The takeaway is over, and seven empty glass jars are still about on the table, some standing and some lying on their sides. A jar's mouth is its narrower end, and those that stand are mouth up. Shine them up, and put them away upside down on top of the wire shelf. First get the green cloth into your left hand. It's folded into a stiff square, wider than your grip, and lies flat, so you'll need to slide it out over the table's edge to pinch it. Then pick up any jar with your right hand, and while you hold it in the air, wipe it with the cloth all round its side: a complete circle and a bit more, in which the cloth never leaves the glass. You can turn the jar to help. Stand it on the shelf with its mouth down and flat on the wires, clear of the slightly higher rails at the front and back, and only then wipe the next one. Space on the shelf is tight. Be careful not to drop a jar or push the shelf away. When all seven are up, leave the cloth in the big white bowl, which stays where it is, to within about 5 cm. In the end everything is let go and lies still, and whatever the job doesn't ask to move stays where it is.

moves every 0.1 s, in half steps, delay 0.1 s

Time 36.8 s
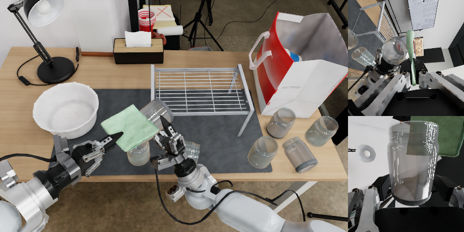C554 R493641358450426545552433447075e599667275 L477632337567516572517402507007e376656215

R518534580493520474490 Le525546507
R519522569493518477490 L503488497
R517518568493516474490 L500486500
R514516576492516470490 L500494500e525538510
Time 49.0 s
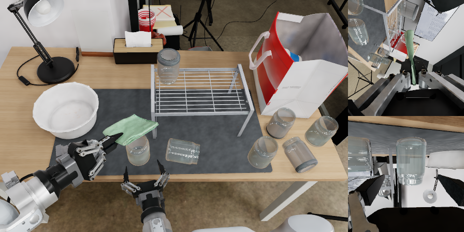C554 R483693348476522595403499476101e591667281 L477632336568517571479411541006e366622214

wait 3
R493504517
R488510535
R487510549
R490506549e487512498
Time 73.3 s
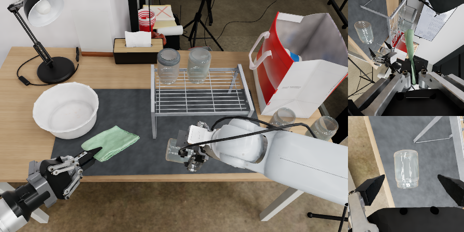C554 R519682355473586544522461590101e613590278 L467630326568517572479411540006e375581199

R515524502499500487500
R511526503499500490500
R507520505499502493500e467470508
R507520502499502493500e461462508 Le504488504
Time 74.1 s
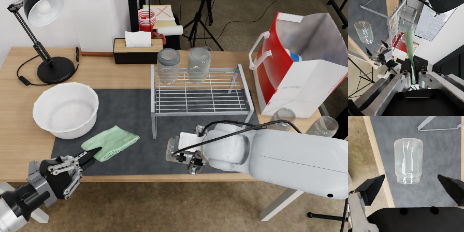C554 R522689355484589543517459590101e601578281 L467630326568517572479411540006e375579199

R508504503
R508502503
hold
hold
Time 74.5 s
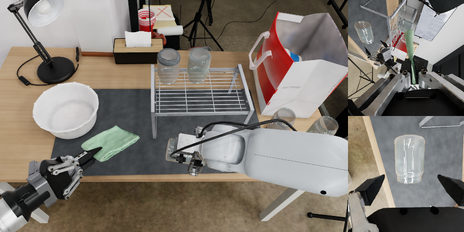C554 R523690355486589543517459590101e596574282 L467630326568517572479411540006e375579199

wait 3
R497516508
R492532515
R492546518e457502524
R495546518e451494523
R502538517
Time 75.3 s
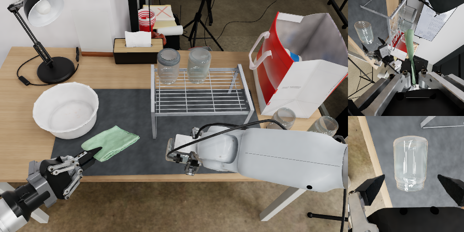C554 R521696358485589543517459590101e592575285 L467630326568517572479411540006e375579199

R502530514
R498520507e473494508
R498516507e468488507
R504512510
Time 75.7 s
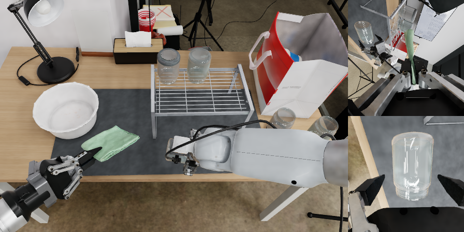C554 R520702360486589543517459590101e586575288 L467630326568517572479411540006e375579199

R504514510
R500518506
R498518504
R498516504e484502506
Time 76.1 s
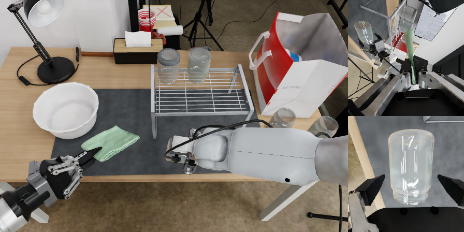C554 R520704362486589544517459590101e583576289 L467630326568517572479411540006e375579199

R498512504e486498505
R503506503500498500460
R503502503500500500460
R501502499499500499460
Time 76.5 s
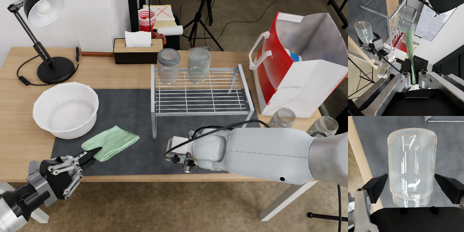C554 R520706363486589544517459590083e581576290 L467630326568517572479411540006e375579199

R501502499500500500460
R500502497500500500460
R500502497500500500460
hold
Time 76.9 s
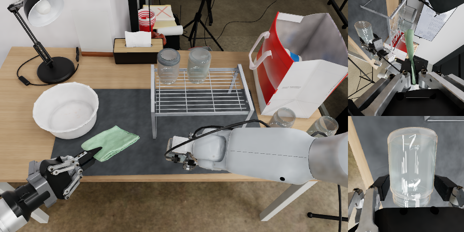C554 R520706363486589544517459589074e581576290 L467630326568517572479411540006e375579199

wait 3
R493472498496494501490
R487444498493488501490
R474434510490478504490
R464440516486472505490
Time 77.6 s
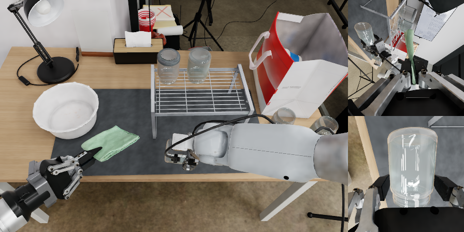C554 R518701360483591537510464593074e581573288 L467630326568517572479411540006e375579199

R461450516486468505490
R463450519487468503490e495508507
R469446517490466504490e502514509
R465442515491466505490
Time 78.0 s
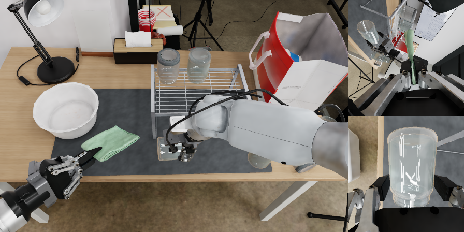C554 R511693360474594520487477596074e579571288 L467630326568517572479411540006e375579199

R477434513494464502490
R481428514499462501490
R489420515503464500490e510502499 Le504488504
R492416512506464500490e516504497 Le505488506
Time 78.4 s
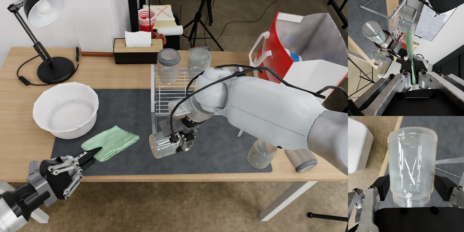C554 R507681360470595506461482590074e577572289 L467630326568516572479411540006e375579200

R490416506505464503490 L520506520
R496418504507464502490 L539508540
R498440510507478502490 L534504532
R491440502507482502490e509496495 L531502529
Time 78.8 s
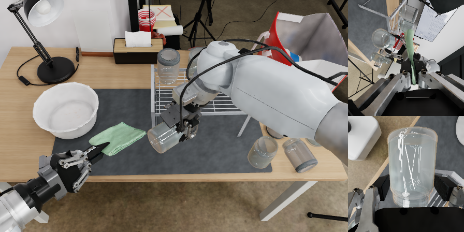C554 R506667360468595501440479577074e579571288 L471631330567517572479411541006e371587206

R488436489506476500490e509496495 L533506535e476586551
R479432492505476503490 L532502533e490540557
R478448490504484502490 L517502517
R477462486504492502490 L507504505
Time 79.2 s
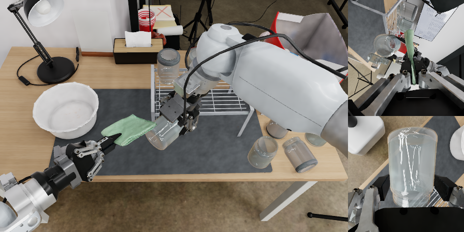C554 R504657357468595498429478567074e580570287 L477632336568516572479411540006e368598214

R474470483503494500490
R478476485 Le505478506
R484480488501496501490 Le507472507
R488482489
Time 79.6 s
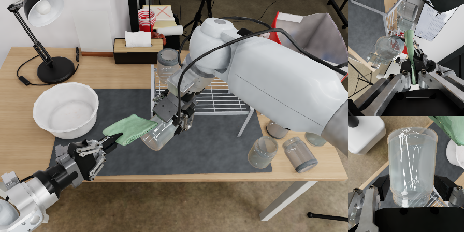C554 R500653354468595498427477564074e579567285 L477632336568517572479411540006e368597216

R489482491501496501490
R489482494
R489484494
R488484492503496500490 Le508470506
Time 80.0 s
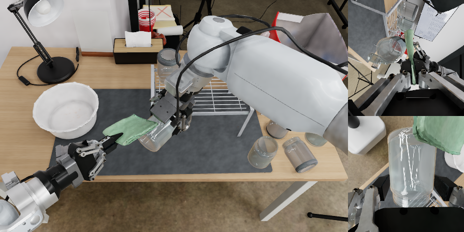C554 R498651352468595498426476563074e579566285 L477632336568517572479411540006e368595216

R492488494 Le508468506
R495490497
R497494503
R497492503
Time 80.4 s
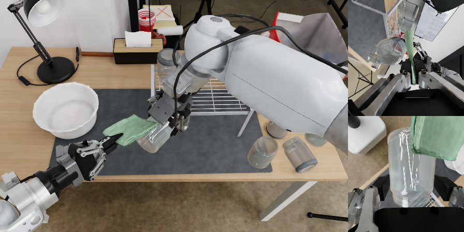C554 R497650351468595498425476561074e579566284 L477632336568517572479411540006e369592217

R497492503
R498492504
R500494503
hold
hold
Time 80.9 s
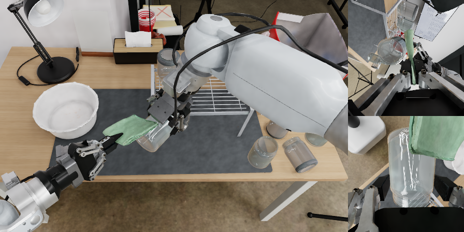C554 R497649351468595498425476561074e578565284 L477632336568517572479411540006e369591217

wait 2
R499494501493500493490
R496488501488500487490
R488484508487500485490
R494486511487502485490
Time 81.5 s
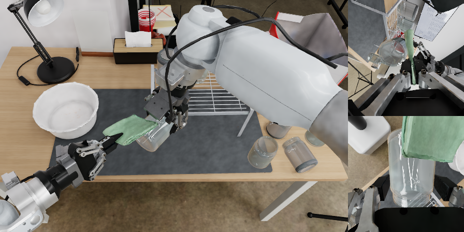C554 R497647351475596492423485562074e573566286 L477632336568517572479411540006e370591217

R497488508495500497490 L501502499492498491495e504486504
R498490504505500509490 L503502497484498482495e503490503
R504490496510496520490 L504506496471496470495
R506488492511492525490 L503508495457492458495
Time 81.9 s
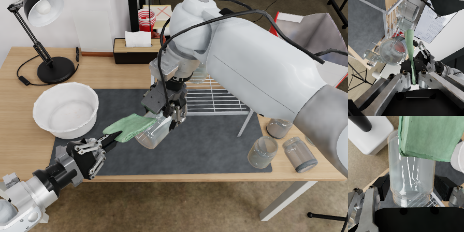C554 R497646352475596491422486561074e571567287 L477631337568515572469417547006e370590217

R506484489509492532490 L503508495450490450495
R502480490511492536490 L504506496449490446495
R502478493511496536490 L507506493448490445495
R499478493508498536490 L505506493446490446495
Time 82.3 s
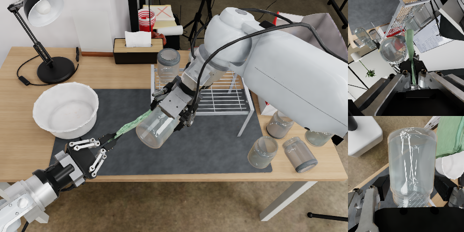C554 R498643351455589496425464555074e587568282 L477631337567515572439456566006e368596216

R493476495506500537490 L506506492448492445495
R493476498506502537490 L507504493449492446495
R490478498508506539490 L509506492448492445495e497514500
R489478499508508539490e572554479 L510502491448492445495
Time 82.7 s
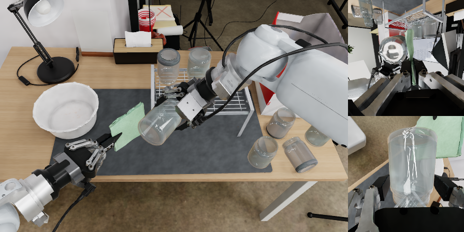C554 R499638351434575502437443553074e602573277 L476632337567515573426511566006e367601215

R487482501506510537490e568560480 L510502491448492445495
R483482502506514537490 L510498491451492445495
R483486502508516536490 L510496491451492445495
R484490501508516533490 L510496491449492443495
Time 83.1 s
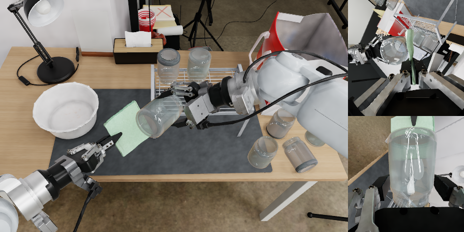C554 R497633353417554514460425553074e615583273 L477632337567515573437563545006e367604215

R484498501510518529490 L510494494451490445495
R483500502511520528490e537548481 L506494495451490445495
R480504499511520525490e531548486 L506492495451490445495
R479506500511520525490 L504492496451490445495
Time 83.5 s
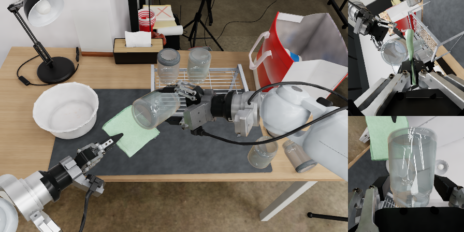C554 R495630357411533531485414549074e622591268 L477632336567515573468594509006e367606215

R479510500514520522490 L504492499451490445495
R480514502516520518490 L503494500451488445495
R480518499517520517490 L500496500451488445495
R480520499519520515490 L500496500451488445495
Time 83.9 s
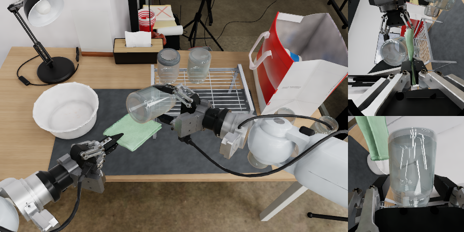C554 R492628360414514550507408538074e625597268 L478632336567515573510595471006e366607215

R480526499522518513490 L500496500451488445495
R480524499523516511490 L500496500451488445495
R483530499526516511490 L500494500451488445495
R484530501528514510490e475558541 L499496501449488446495
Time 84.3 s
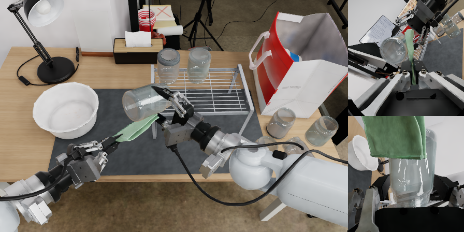C554 R490630363422494563521404517074e622604274 L478632336567516573548566442006e366608215

R487534498528512510490e471564539 L499494501451488445495
R493530501530510513490 L497492505451486445495
R494530500532508512490 L497496505451486445495
R497534500532508509490 L493494507452486446495
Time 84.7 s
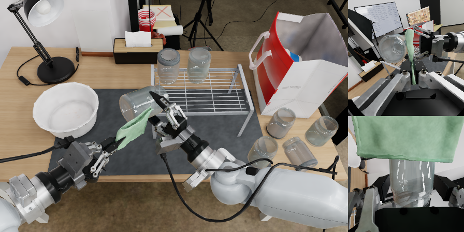C554 R488632363429472565530405492074e616615282 L478632336567517572571514431006e366609215

R500532497535504509490 L493496507451486445495
R502528496535500509490 L491496508451486445495
R507526496533500510490 L491498508449484446495
R509520495533498513490e467568514 L493498507448484445495
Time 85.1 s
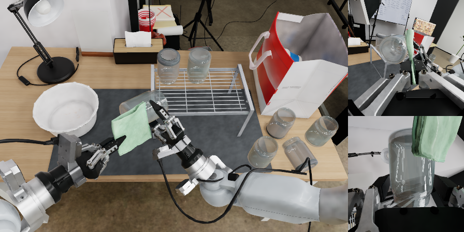C554 R488636362433452557536412468074e608626288 L478631336568516572571460442006e366609215

R510516491530494513490e468568507 L491502508451486448495
R513510494528494513490 L491504508455488452495
R513504497519496510490 L493502507469490468495
R507502493516496509490 L490504506476492476495
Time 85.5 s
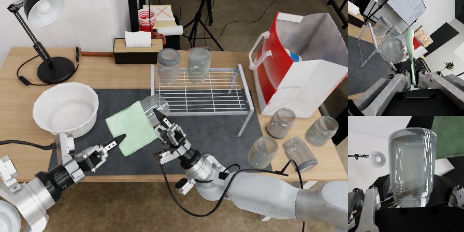C554 R489639360436436543544424453074e601638290 L478631336568516571552421468006e366610215

R506500486516494512490e483554493 L493504504472492471495
R505502485518494514490e482564489 L494508505468490470495
R510500494511498509490 L494508505480494480495
R506496498504500504490 L494508502493498495495
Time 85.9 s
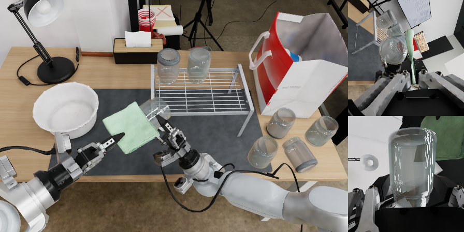C554 R490640358439428533551432447074e598646289 L478631336568516572536408486006e366610214

R504494499e502510496 L494508502
R503494497e502510496 L496506504
R503494497 L496506504
R503494497 L496506504
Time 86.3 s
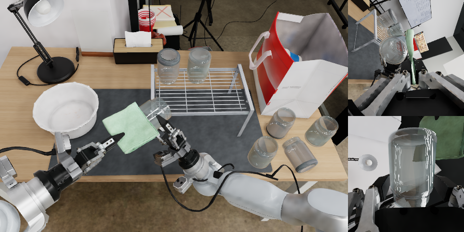C554 R490640358439428532551433446074e598648289 L478631336568516571535407488006e366610214

R503494497 L496506501
R503494497 L496506501
R501496499 L497506503
R501496499 L499506501
L499506501
L499506501
L499506501
L499506501
L497506500
